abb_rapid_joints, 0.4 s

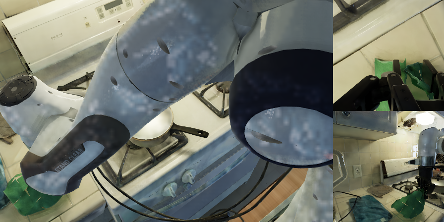R joints 23 16 12 -126 -7 142 -18, 456 321 81, 1 0 -100, -85 52 -1, 32. Camera 58 296 784, 47 -34 -81, -59 -81 -1
MoveAbsJ [22.6,15.7,12.4,-125.9,-6.8,142.1,-17.7], vmax, fine, tool0;
g_MoveTo 31.8;

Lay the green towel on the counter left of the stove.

MoveAbsJ [23.0,18.9,12.1,-124.6,-7.9,143.8,-16.3], vmax, fine, tool0;
g_MoveTo 0.0;
